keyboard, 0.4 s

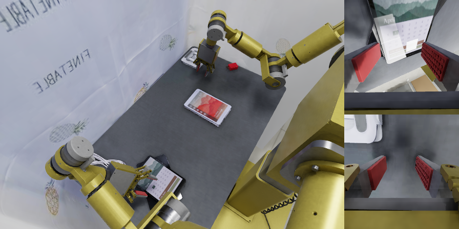R 160 838 820, -6 99 13, 83 12 -54, 47. L -87 799 203, 57 82 7, 52 -43 74, 63. Camera 876, 0 84 54, 100 0 0

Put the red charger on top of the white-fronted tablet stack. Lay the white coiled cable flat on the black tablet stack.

R> d149 r17 w51 i1 e34 l12 z3
